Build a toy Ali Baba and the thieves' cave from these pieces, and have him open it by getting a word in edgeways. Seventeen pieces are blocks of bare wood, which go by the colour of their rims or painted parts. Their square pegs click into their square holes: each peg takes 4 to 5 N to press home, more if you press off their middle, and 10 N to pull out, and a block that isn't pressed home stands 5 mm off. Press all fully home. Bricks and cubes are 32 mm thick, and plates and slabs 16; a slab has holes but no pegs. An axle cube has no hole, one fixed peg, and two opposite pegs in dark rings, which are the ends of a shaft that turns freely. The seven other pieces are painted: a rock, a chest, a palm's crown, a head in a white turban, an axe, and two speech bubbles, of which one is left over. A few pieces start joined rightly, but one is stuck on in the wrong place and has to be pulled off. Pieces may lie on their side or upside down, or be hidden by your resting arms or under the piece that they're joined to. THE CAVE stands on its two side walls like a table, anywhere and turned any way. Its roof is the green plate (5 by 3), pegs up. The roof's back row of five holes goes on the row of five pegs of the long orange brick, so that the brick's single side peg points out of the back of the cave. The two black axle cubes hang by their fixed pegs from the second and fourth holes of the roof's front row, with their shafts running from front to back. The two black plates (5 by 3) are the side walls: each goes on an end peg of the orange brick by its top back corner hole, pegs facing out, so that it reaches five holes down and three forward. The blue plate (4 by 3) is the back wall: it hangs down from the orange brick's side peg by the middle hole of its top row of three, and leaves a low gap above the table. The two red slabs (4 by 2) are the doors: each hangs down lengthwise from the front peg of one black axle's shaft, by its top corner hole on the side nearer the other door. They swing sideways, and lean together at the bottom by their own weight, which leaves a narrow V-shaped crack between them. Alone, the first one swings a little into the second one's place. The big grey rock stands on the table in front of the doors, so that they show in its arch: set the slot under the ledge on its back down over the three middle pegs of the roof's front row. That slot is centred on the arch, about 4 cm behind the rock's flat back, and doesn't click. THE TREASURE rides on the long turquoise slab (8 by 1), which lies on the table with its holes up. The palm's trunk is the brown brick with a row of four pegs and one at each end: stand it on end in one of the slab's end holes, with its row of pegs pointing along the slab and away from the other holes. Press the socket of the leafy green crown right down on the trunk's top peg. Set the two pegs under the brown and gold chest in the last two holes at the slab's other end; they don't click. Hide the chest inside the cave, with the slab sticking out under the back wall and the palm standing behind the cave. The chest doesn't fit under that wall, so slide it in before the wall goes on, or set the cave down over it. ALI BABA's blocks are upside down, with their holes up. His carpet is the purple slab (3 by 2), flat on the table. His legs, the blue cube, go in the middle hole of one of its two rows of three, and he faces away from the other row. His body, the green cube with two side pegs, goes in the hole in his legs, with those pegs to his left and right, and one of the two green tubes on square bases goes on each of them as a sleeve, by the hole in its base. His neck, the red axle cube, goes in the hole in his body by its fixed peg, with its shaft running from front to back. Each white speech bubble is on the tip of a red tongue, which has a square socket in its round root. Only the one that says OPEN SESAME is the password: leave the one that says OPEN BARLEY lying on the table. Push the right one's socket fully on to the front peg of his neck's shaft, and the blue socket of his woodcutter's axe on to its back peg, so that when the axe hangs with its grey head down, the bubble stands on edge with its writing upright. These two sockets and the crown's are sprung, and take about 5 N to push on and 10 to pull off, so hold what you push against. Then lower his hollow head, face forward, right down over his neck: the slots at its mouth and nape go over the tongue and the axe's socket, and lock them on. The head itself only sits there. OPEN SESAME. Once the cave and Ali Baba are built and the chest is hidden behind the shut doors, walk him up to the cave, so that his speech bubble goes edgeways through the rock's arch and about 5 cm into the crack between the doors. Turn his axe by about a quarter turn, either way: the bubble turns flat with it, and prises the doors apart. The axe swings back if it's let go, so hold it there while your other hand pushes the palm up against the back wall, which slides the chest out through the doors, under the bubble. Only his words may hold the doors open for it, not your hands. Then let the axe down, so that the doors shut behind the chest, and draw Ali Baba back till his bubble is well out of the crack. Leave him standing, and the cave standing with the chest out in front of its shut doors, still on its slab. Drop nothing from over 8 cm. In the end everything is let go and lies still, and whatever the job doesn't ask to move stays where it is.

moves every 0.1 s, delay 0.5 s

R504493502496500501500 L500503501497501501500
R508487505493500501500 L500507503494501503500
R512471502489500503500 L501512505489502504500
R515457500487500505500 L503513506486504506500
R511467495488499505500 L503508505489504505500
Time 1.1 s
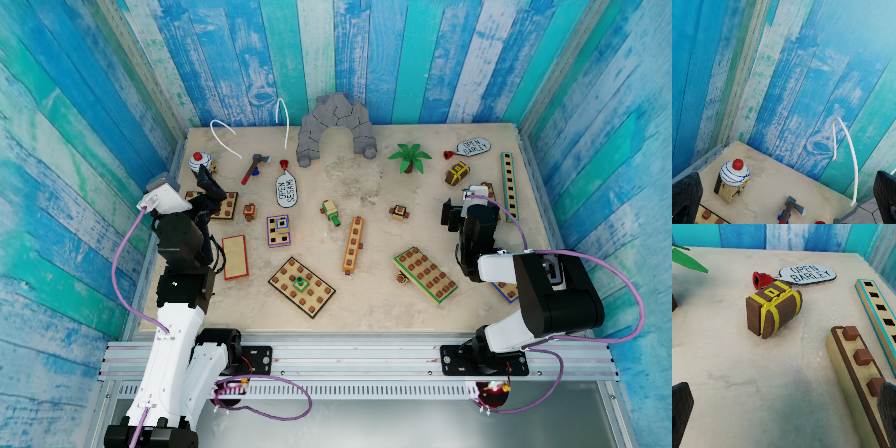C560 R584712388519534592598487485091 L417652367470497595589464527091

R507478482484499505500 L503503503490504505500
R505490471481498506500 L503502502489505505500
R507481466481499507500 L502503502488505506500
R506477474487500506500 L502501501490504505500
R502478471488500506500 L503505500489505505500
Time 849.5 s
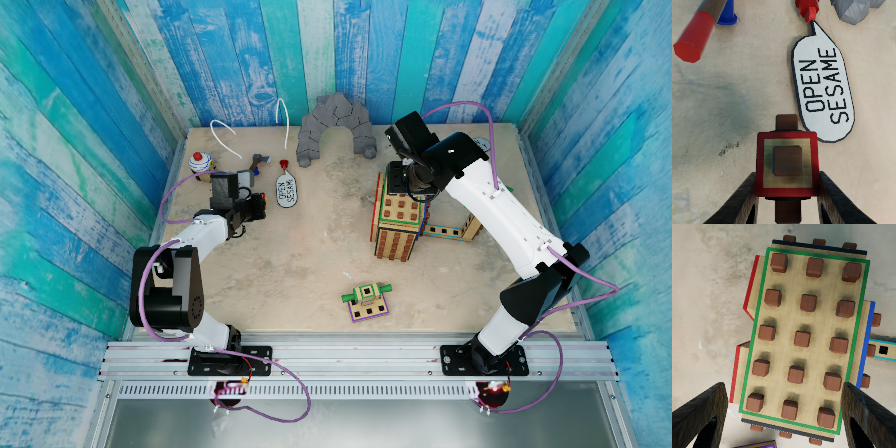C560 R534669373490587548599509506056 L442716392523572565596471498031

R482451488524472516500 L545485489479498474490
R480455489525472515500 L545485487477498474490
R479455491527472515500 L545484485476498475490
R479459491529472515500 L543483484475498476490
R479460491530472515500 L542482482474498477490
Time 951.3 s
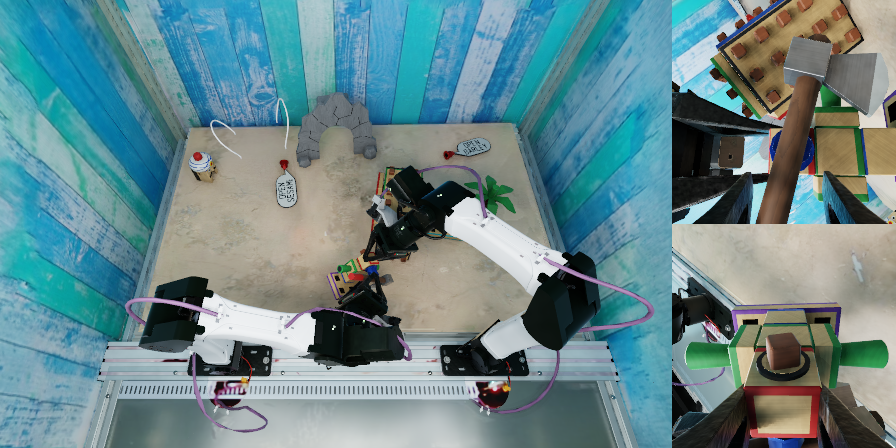C560 R513693337439578483572563530031 L513691325527536589439578487037

R499497500
R500497500
R500497500
R500498500
R500498500
R500498500
R500498500
R500498500
R500498499
R500498499 L497497491
R500498499 L495494482
R500498500 L492489473
R500498500 L490486468
L491484471501498495500
R499498501 L493486474501498494500
L497483477500499489500
L501479477499499483500
L501475483496497479500
L500472489492495476500
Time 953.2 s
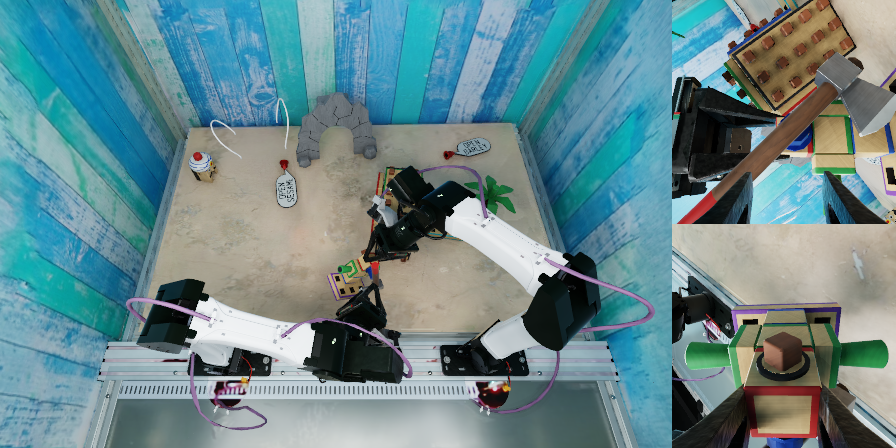C560 R513693336439578483572563530031 L512687315531538587440579487037

L496473501489492476540
L493474508487491476540
L489477515485489476532
L489481519482487477511
L488487524481486479506
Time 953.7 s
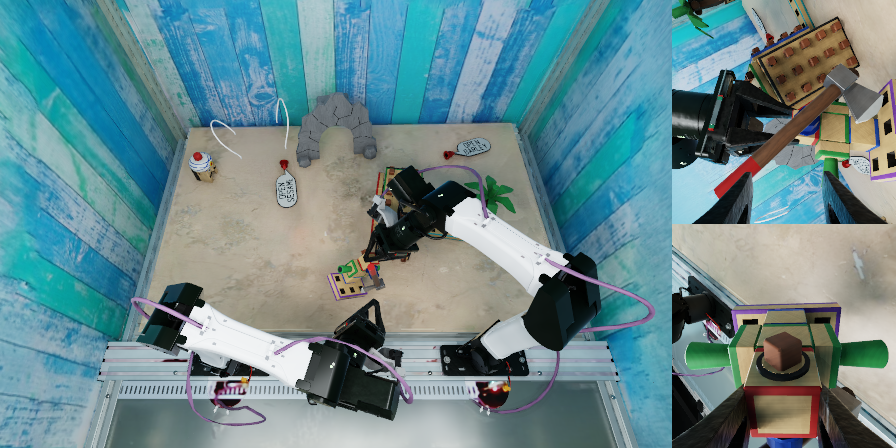C560 R513693336439578483572563530031 L512681307537537585452586483037

L489490524480486480500
L487493525480486481500
L487493525480486480500
L487494526480485480500
L487495525481485480500
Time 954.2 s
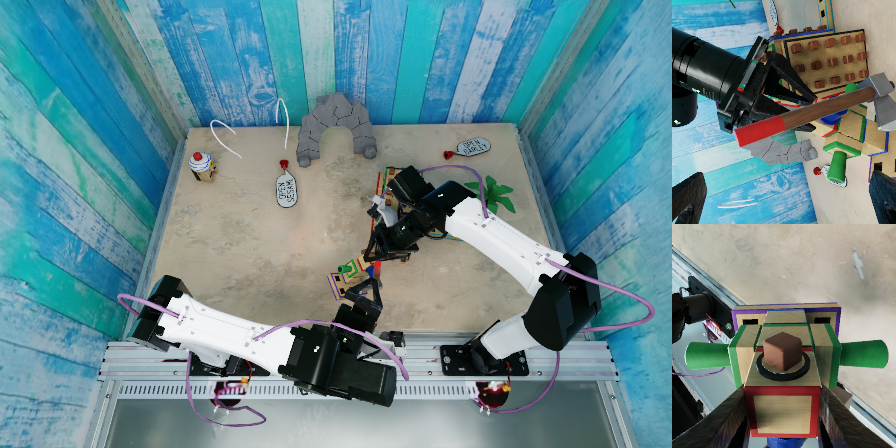C560 R513693336439578483572563530031 L510672311536539585479592466087

L487496525481485480500
L487497525482485480500
L486497526483484479500
L487496526483484478500
L488496526484484477500
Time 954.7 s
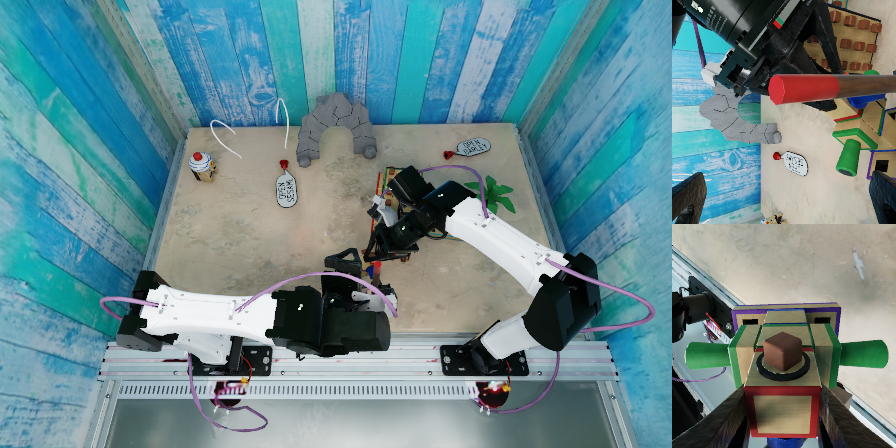C560 R513693336439578483572563530031 L503669324527550582506585447087

L489495526485484477500
L490496527487484476500
L491495528488484475500
L492496531489484474500
L494494533491484473500
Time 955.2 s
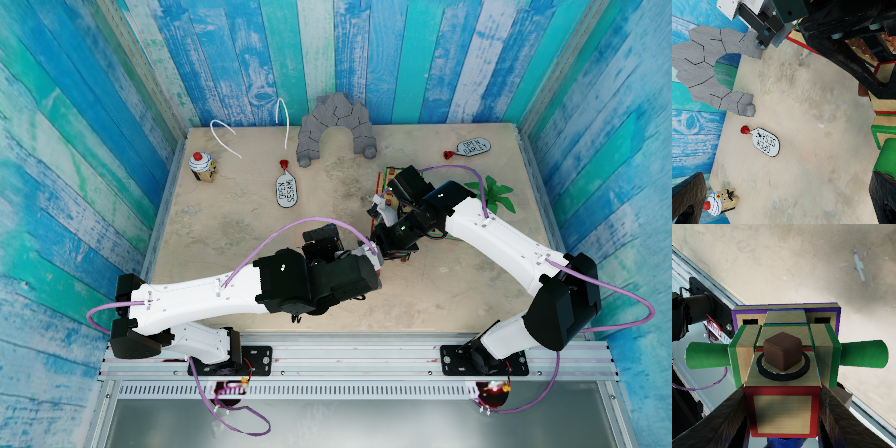C560 R513693337439577483572563530031 L494669338517561577538568438087

L496493536493484473500
L498493538494484473500
L505493528497489477500
L507497531498489479500
L506502535498489480500
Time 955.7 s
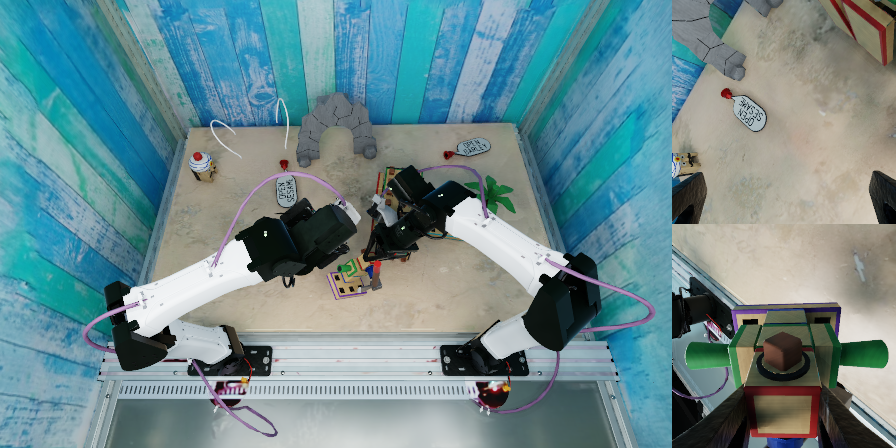C560 R513693337439577483571563530031 L484671351509570571565550443087

L506503536498489481500
L502504540499488481500
L504504541500489481500
L501505544500488481500
L500509546501488482500
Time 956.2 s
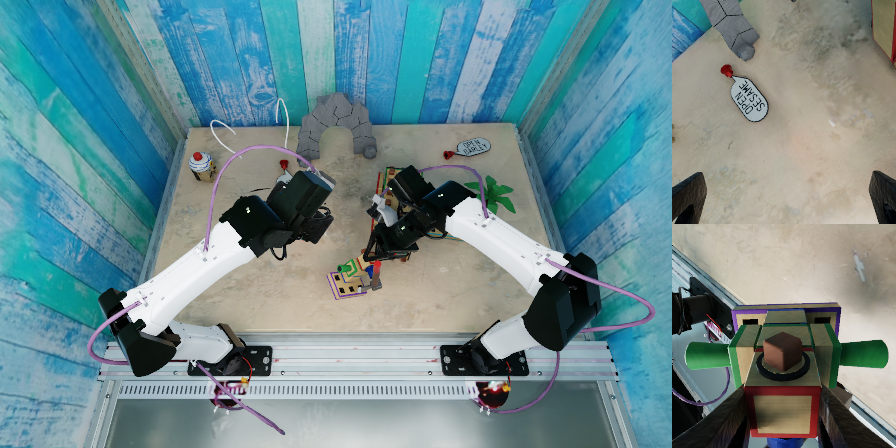C560 R513693337439577483571563530031 L477672362508573568583533455087

L501510546501489483500
L501511546502489484500
L505507538503492486500
L504509538504493487500
L503511539504492487500
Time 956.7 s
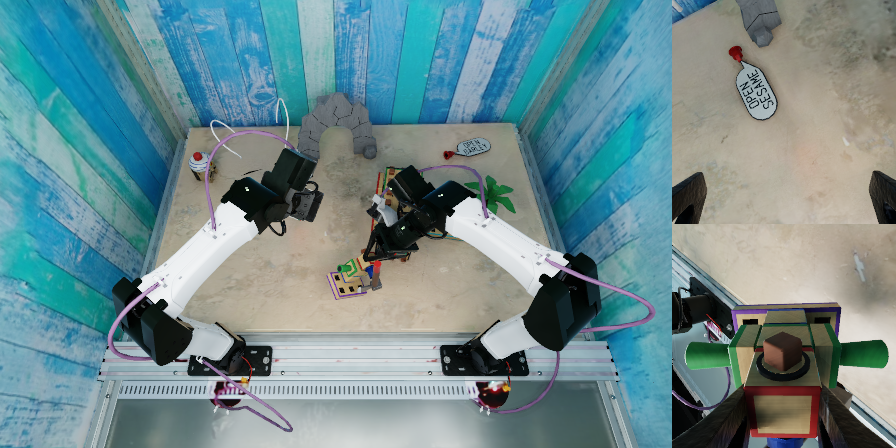C560 R513693337439577483571563530031 L470678374503576565593521470087

L499517544503491487500
L501515537503493489500
L502516536503493489500
L502518536504493490500
L499525540503492490500
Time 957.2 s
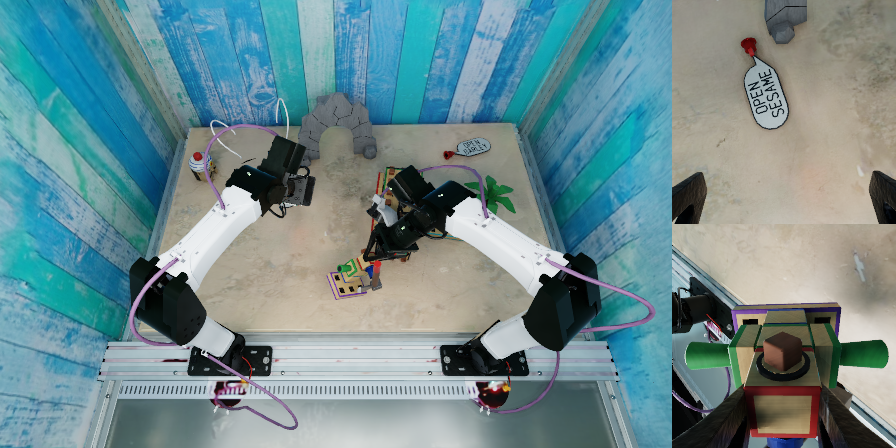C560 R513693337439577483571563530031 L465685385500578562598513484087

L501519534504494491500
L502521533504494492500
L502523533504494492500
L501528533503494493500
L499532531502494493500
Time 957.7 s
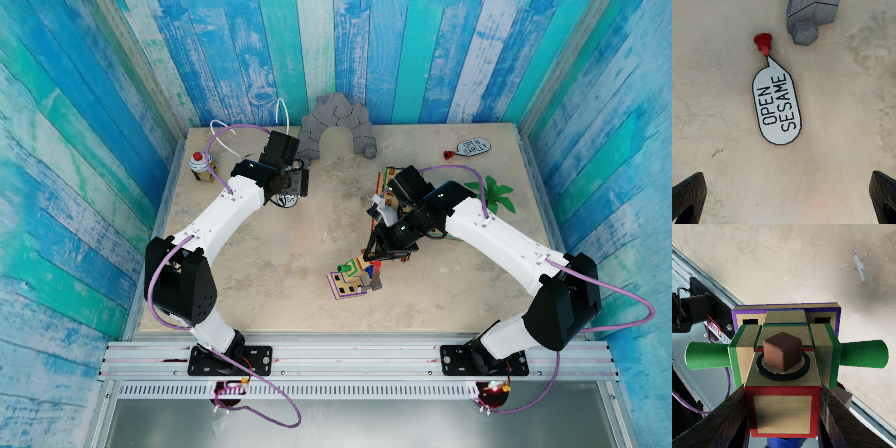C560 R513693337439577483571563530031 L460696396496581559600508496087

L501527529503494493500
L503523526504495493500
L504521524504496494500
L504517521504497494500
L503515519504497495500
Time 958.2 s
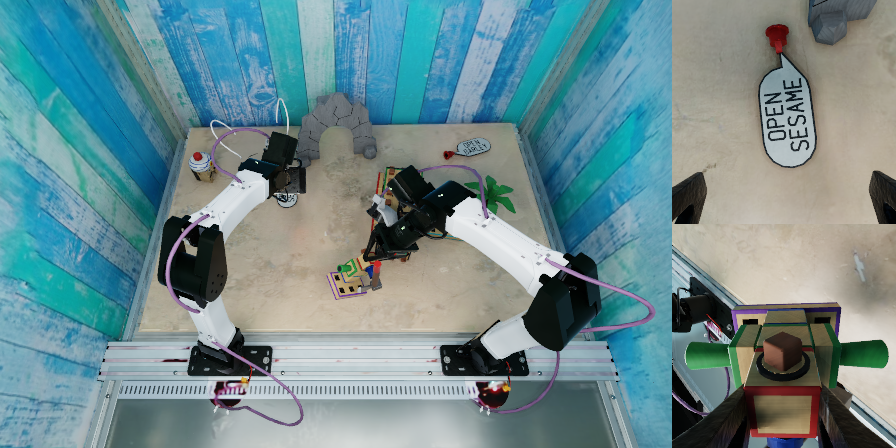C560 R513693337439577483571563530031 L456708403492583556600507505087

L503512517504497495500
L504512516504498495500
L503512516504498496500
L502513515503498496500
L502514514503498496500
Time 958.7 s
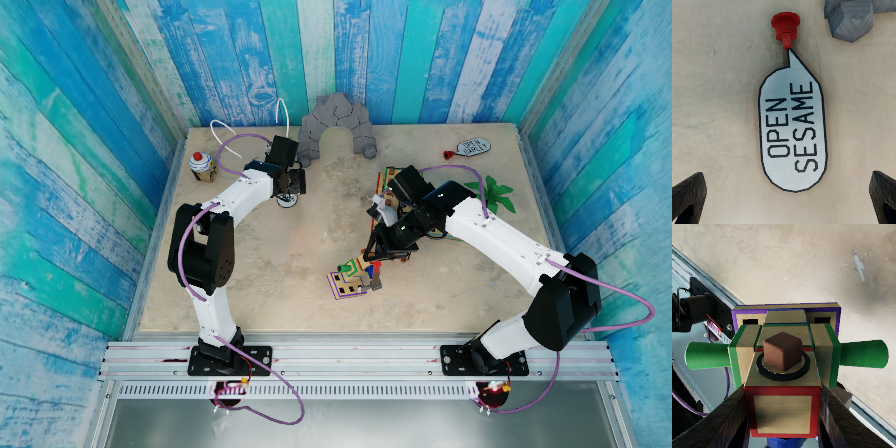C560 R513693337439577484571563530031 L455716407490583554599506509087

L502514514503497496500
L502511513503498496500
L503509512503498496500
L502507511503498496500
L503506511503499496500
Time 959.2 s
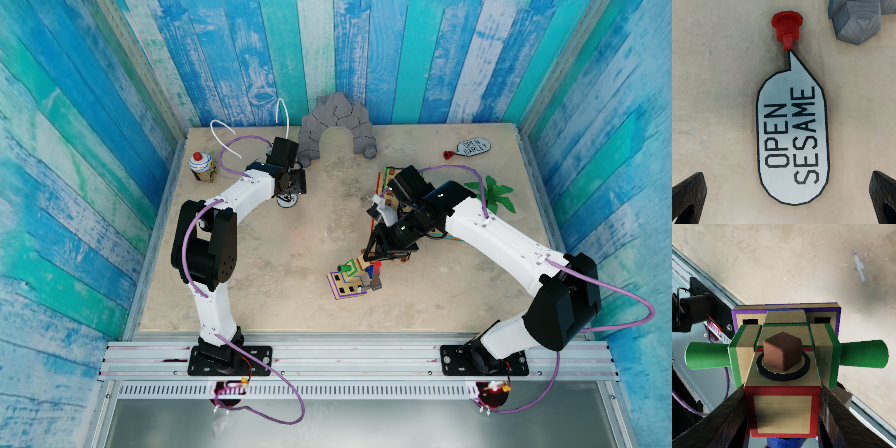C560 R513693337439577484571563530031 L455719408490584554599505510087

L503506511503499496500
L503505511503499497500
L503505511503499497500
L503505511503499497500
L503506511503499497500
L503505511503499496500
L503504510503499497500
L503501510504499497500
L503501509503499497500
L503502508503499497500
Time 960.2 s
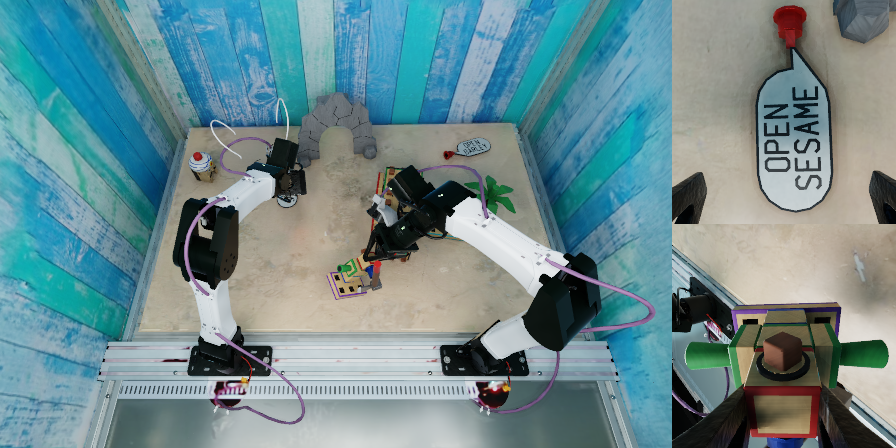C560 R513693337439577484571563530031 L455720409490584554599505511087

L503502508503499497500
L503502508503500497500
L503502508503500497500
L503502507502500497500
L503503507502500497500
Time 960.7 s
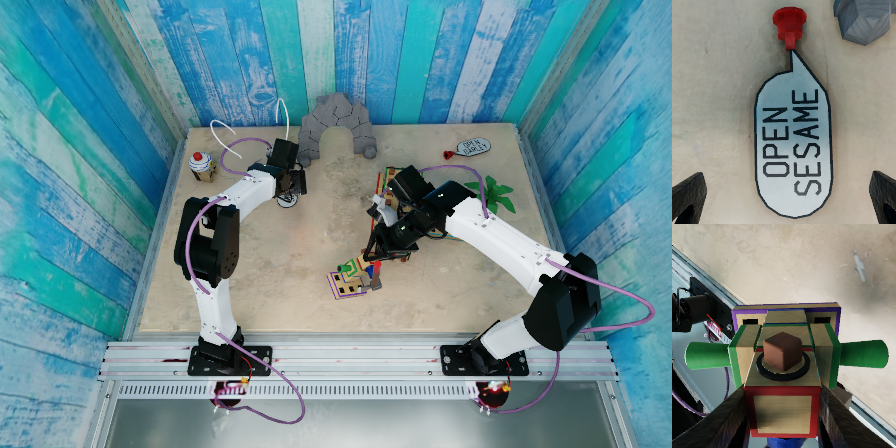C560 R513693337439577484571563530031 L455721409490583554599504512087

L503503507502500497500
L503503507502500497500
L503503507502500497500
L503503507502500497500
L503503506502500497500
L503501504
L502500502
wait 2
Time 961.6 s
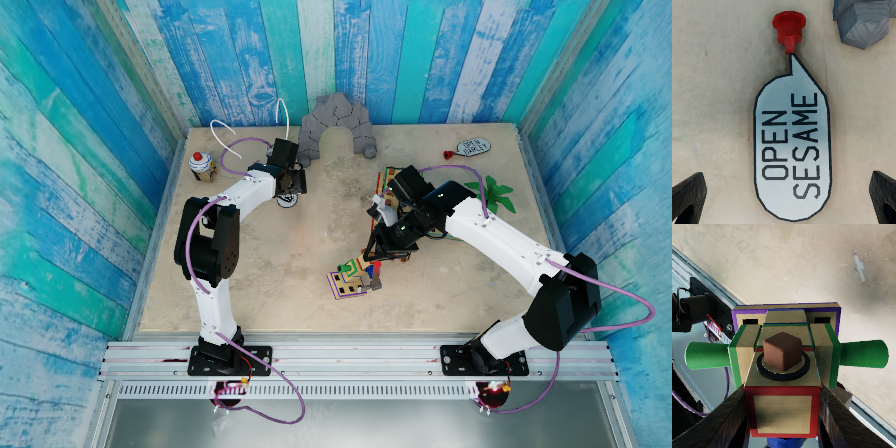C560 R513693337439577484571563530031 L455721410490583555599504512087

hold
hold
L500508504
L499516509
L498522513
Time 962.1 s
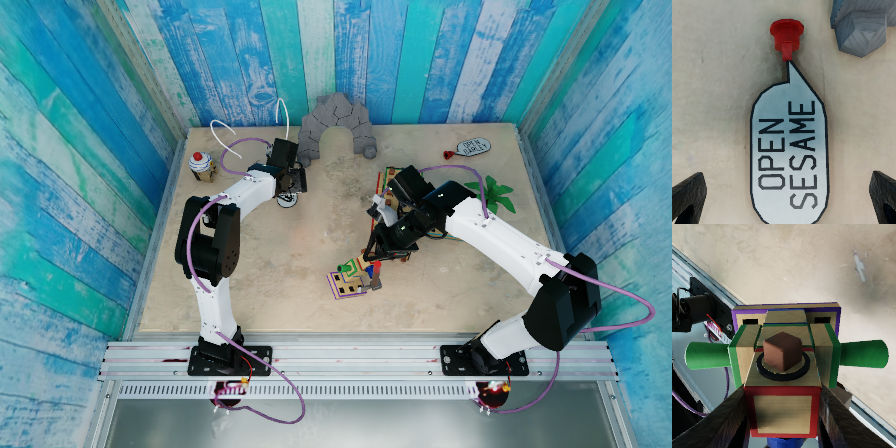C560 R513693337439577484571563530031 L455721411491582556599502513087

L498522514
L500510513
L502503514
L503499515504501500500
L503499513503501500500
